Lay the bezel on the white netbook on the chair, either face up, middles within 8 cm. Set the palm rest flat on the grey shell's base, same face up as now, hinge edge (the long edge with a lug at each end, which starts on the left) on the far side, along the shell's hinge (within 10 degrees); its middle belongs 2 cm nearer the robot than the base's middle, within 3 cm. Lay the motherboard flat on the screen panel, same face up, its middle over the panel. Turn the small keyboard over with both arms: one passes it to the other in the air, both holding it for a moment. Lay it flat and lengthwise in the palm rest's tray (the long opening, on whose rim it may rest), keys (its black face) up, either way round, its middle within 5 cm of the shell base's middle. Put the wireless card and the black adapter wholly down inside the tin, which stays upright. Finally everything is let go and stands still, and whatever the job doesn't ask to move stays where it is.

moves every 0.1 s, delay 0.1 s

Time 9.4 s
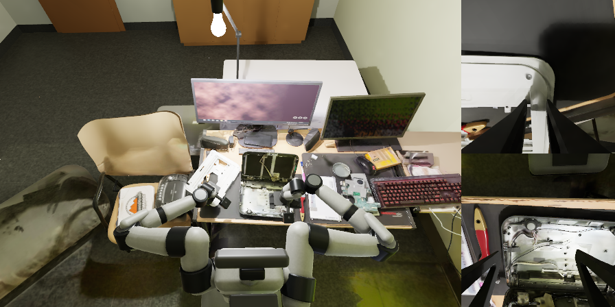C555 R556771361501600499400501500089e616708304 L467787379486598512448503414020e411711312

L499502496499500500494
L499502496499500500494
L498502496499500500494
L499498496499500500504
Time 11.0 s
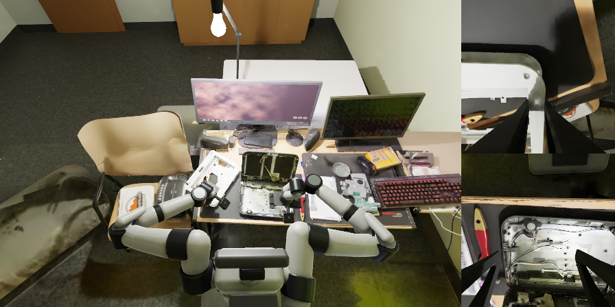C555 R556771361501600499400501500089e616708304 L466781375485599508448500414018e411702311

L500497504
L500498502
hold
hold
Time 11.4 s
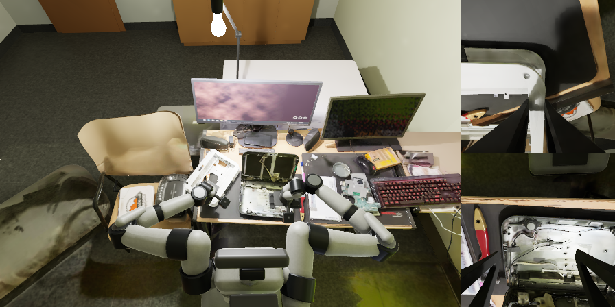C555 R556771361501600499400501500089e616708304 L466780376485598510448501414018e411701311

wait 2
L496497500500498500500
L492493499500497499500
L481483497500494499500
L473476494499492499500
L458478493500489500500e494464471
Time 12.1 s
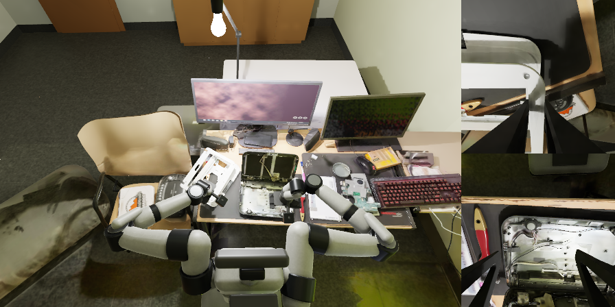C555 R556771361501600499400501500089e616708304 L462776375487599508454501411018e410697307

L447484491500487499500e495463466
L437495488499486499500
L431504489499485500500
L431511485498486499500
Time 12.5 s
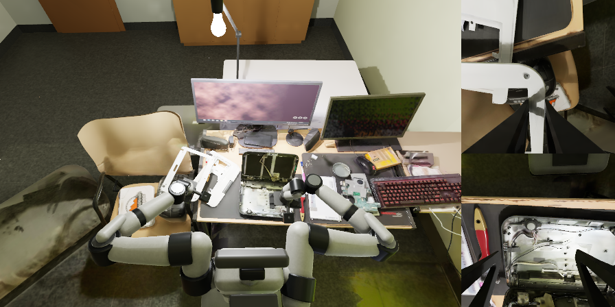C555 R556771361501600499400501500089e616708304 L441770372487599507471503404018e408685295

L432513484498486499500
L431516484498486499500
L434519485498487498500
L439524485498488499500
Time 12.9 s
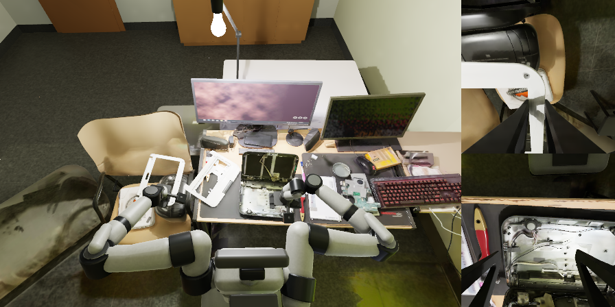C555 R556771361501600499400501500089e616708304 L413775367488599504490503401018e408680287

L444526486498489499500
L452530488498492498500
L456533489499493498500
L461542490499494498500
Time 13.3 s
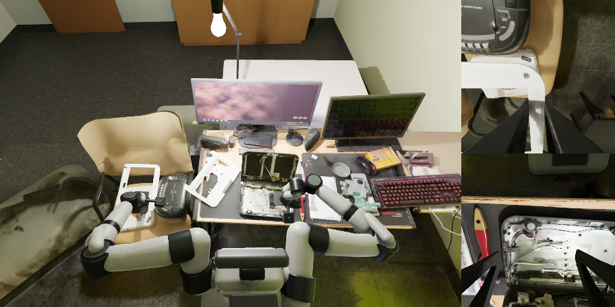C555 R556771361501600499400501500089e616708304 L389784363488599501505502400018e407683289

L461549490498495498500
L466553491498496498500
L472556491498497498500
L483558493
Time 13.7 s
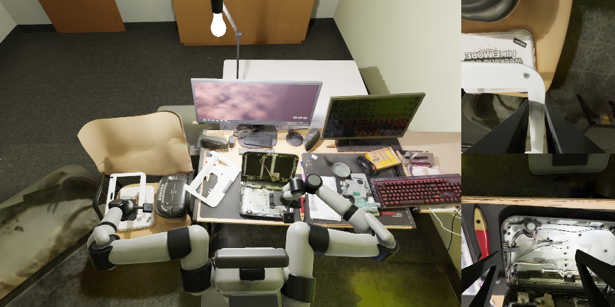C555 R556771361501600499400501500089e616708304 L372802360489599501513502401018e405695296

L489560493
L497560494
L499560494
L503556495
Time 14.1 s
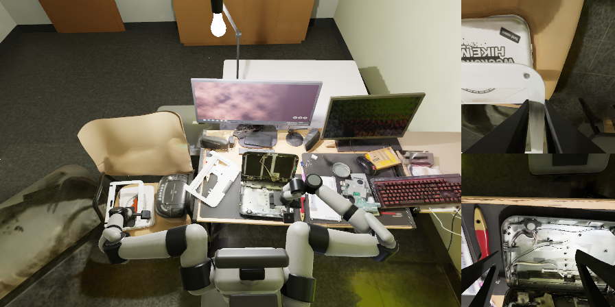C555 R556771361501600499400501500089e616708304 L364826359489599500514502401018e407716304

L507553495
L509544496
L510537496e516537507
L508526496e512527503
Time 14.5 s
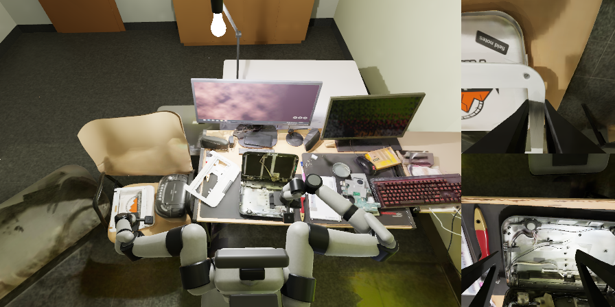C555 R556771361501600499400501500089e616708304 L364841360489599501513503401018e412732309

L507520493
L506513491497500499500
L505506494
L503503496
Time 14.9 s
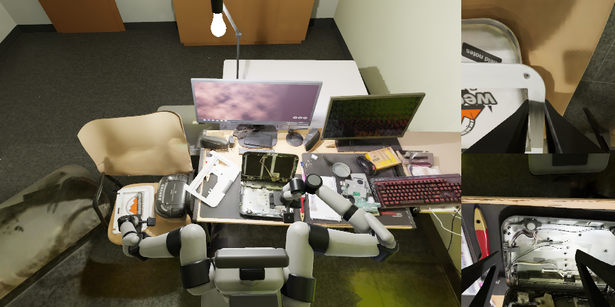C555 R556771361501600499400501500089e616708304 L366846359490600500513501401018e415738310

hold
L501501498
L501501498
hold
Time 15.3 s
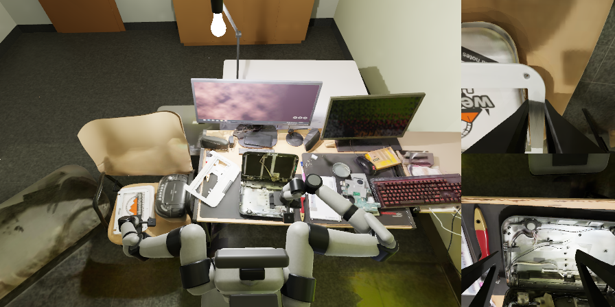C555 R556771361501600499400501500089e616708304 L366847358491600500513501401018e415738310

hold
hold
hold
L500500500500500500515
L500500500500500500515
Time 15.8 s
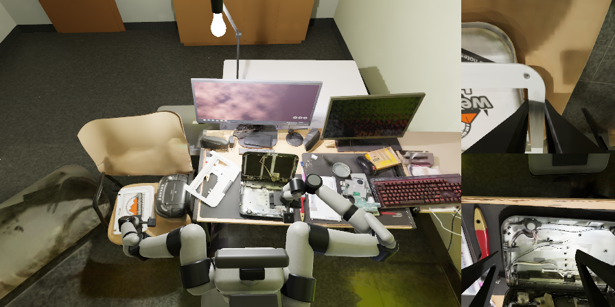C555 R556771361501600499400501500089e616708304 L366847358490600499513500401020e415738310

L500500500500500500511
hold
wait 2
L500494500
L501488500
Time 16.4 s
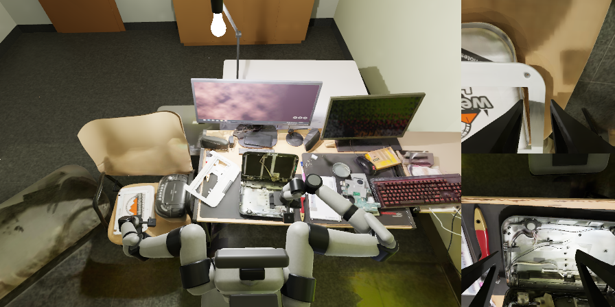C555 R556771361501600499400501500089e616708304 L366847358491600499513500401032e415737309

L499474501
Re499489501 L495462504
Re498487502 L495450505
R501497503 L497445503
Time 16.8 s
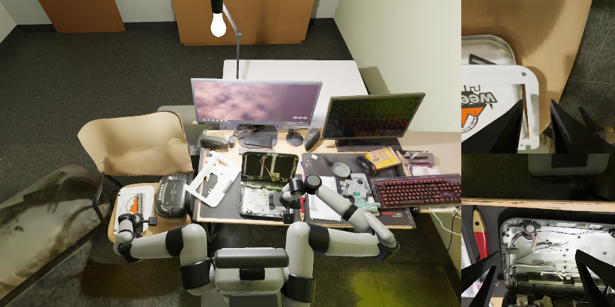C555 R555772360501600498400501499089e616706304 L370838357492600497513498401032e410726305

R507497504 L501440503
R511500500500500499500 L502436503
R524497502501500498500 L509435503501501501500
R534496503502500497500e499467490 L514437503501503502500
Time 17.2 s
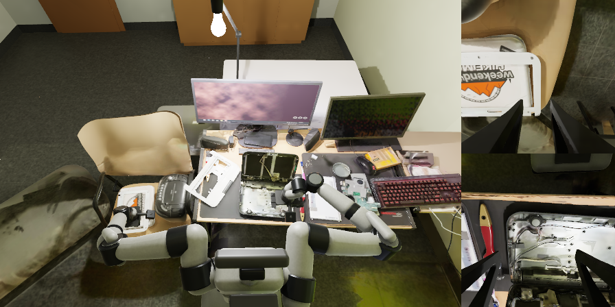C555 R559770362502600501400502499089e616701302 L374812359491600499511500401032e405702298

R546495505502501495500 L522440503501505502500
R548492506503500494500 L528442505501506501500
R549491508504500494500 L531447505501506501500
R549493505503501495500 L533452506501507502500
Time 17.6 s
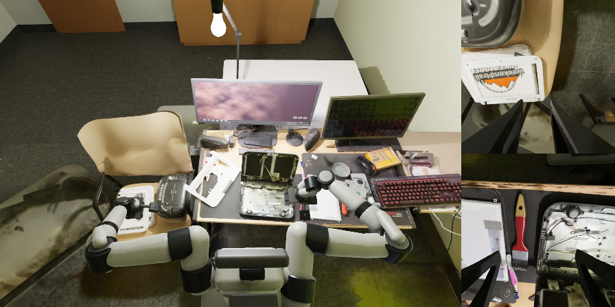C555 R578767366509599506400509499089e616690299 L386789362490599501502501400032e406686290

R550494504502501495500 L538461506500509502500
R552495504502501495500 L542465508501511501500
R550497504503501495500 L548472510501512501500
R550498502503501495500 L551476511501513502500
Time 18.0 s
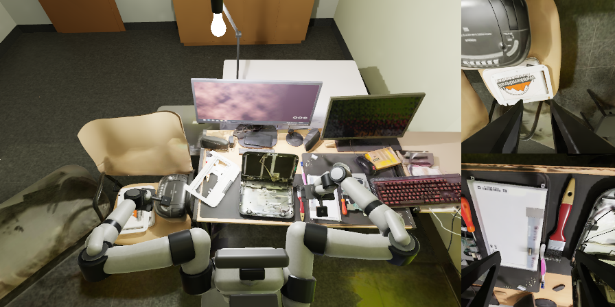C555 R595765370515598511401515500089e615683296 L402776365489599503489501401032e408679286

R548501500502500495500 L557483512501515502507
R549503499501501495500 L563488514501517502507
R547507497501501496494 L564492515500517501507
R547508497502501496494 L564493516501516501500
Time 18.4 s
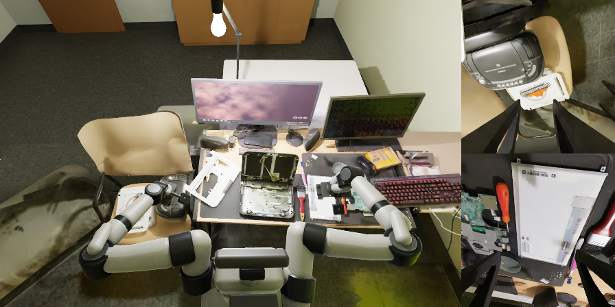C555 R614764373522596516403523501088e614680295 L425770370486599506468501405038e408680288

R546508498502501496493 L558498516501514501505
R547509499502501496500 L555504513501512500500
R547511498503501496494 L546514510501508500500
R547512497503501495500 L541522507500505500500
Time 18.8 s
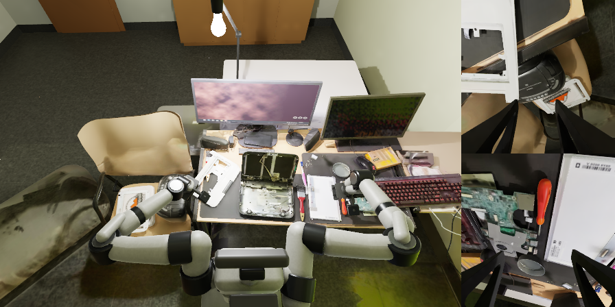C555 R634767376529593522405530502078e614681295 L449769378485598512450503413043e408690300

R542510496502501496495 L533529502498502499500
R536510495501500497500 L527529502
R524507496 L516521502
R515505496500500499500 L510515500
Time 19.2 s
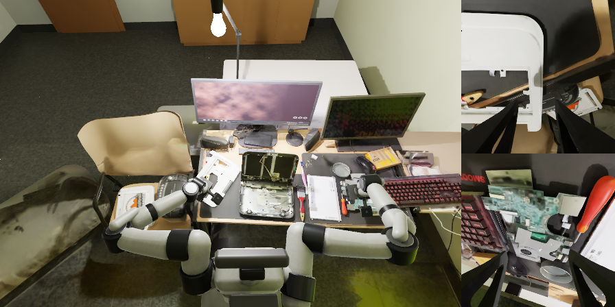C555 R648770376535591524406535504073e614683296 L460778379486598511448502415043e409698308

R506504496 L504507500
R502504495 L499504499
R501502495 L497504498
R502502495 L498504499
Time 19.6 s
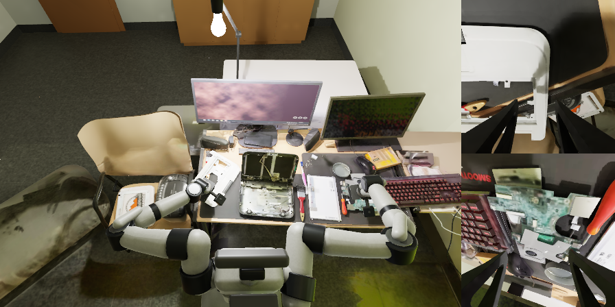C555 R650770376536590524407536504073e615684297 L462780380487599511448503415043e410701310

R502502495 L498504499
R502502495 L497503499
R501501497 L499502499
hold
hold
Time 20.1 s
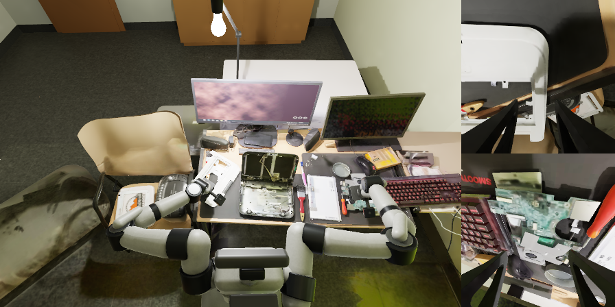C555 R651771375535590524407536504073e615684297 L461780379486599510448502414043e410701310

hold
hold
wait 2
L500503500
L499506500
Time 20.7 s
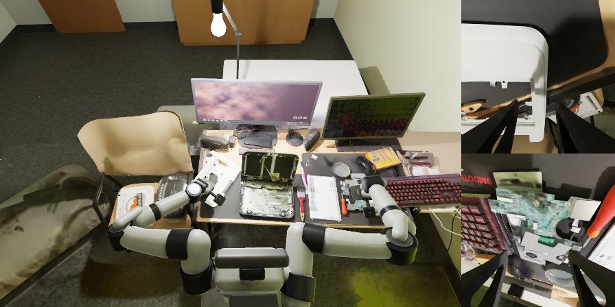C555 R651771375535590524407535504073e615684297 L461781379486599510448502414043e410701310

L498507500
L499506501
L500505501500500499500
L500505502500500499495
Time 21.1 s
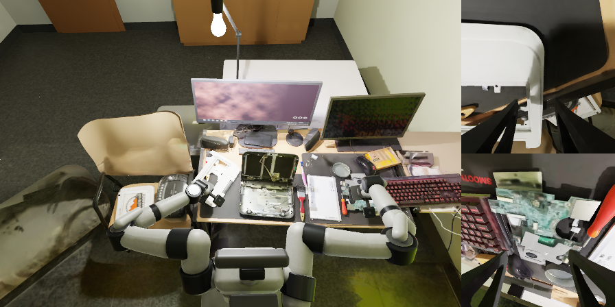C555 R651771375535590524407535504073e615684297 L460783379486599509449500414043e410702310

L500505503500501499495
L501504503
L502504502
L502504503e502497502
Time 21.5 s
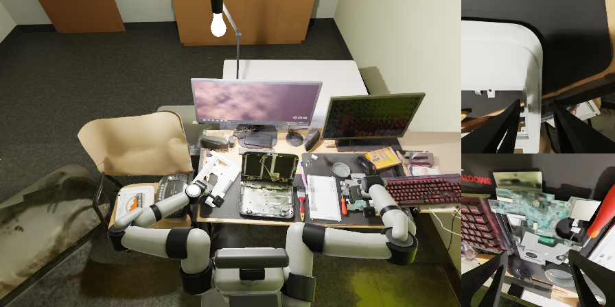C555 R651771375535590524407535504073e615684297 L459786379486599507450499414038e410703310

L502504502e502497502
L502501503
L502501503
L502502503
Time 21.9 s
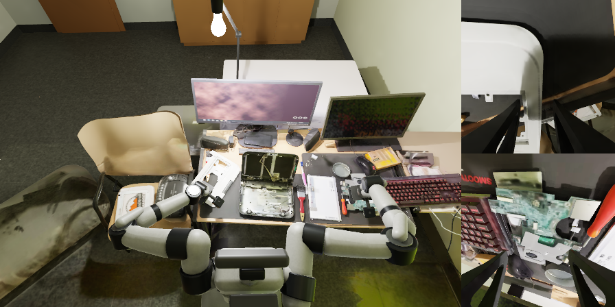C555 R651771375535590524407535504073e615684297 L459787379486599507449499414038e411703311

L500500500500500500500
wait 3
L501500501500501500471
L500500500500500500471
L501499501501500500485
L501499501501500500491
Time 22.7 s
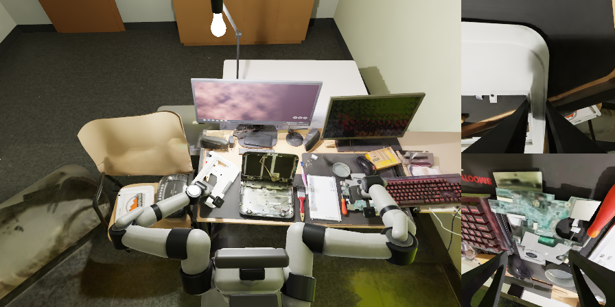C555 R651771375535590524407535504073e615684297 L459788379486599507450499414019e411703311

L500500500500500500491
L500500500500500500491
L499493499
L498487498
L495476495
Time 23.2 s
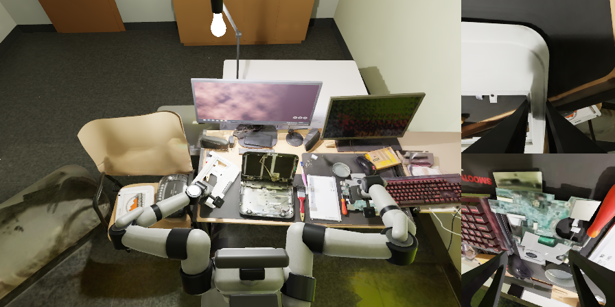C555 R651771375535590524407535504073e615684297 L459786378486599507449499414019e411701310

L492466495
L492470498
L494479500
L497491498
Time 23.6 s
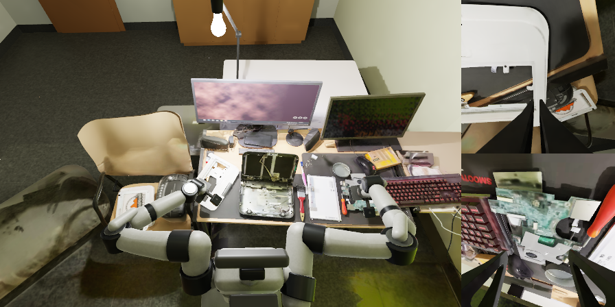C555 R651771375535590524407535504073e615684297 L457776377486599508450500414006e409695307

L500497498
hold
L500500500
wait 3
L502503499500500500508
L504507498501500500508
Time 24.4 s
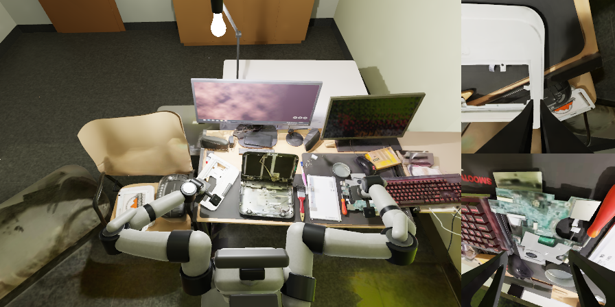C555 R651771375535590524407535504073e615684297 L457776376486599508450500414011e409695306

L506513497501499499517
L510518494500499499513
L510515496501500499512
L508510498501500499506
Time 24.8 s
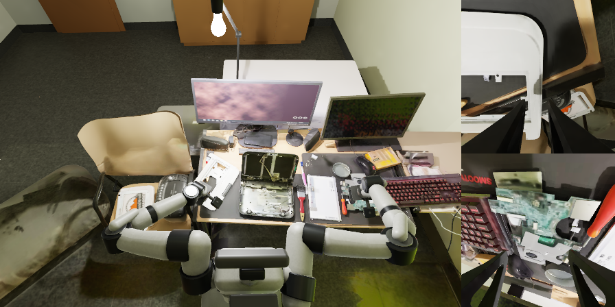C555 R651771375535590524407535504073e615684297 L459781374486599508450499413029e410697307

L504504500e503498503
L503502500e502496502
L500498504
L499497506
